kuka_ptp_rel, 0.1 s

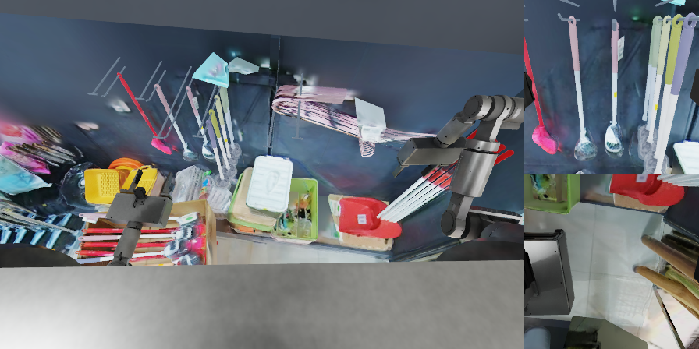R joints 119 -60 -70 -102 9 140 -8, 462 -536 1081, -4 -1 -100, 0 -100 1, 96. L joints 107 65 -45 -98 96 61 -106, 441 347 1121, 99 -11 -1, -11 -99 0, 96. Torso joints 289. Base. Camera 64 -2 1776, 50 -1 -87, -1 -100 0

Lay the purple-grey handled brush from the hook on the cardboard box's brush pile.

R: GRIP(95.3)
L: PTP_REL {A1 -0.42, A2 0.00, A3 0.37, A4 0.97, A5 1.21, A6 0.58, A7 -1.16}
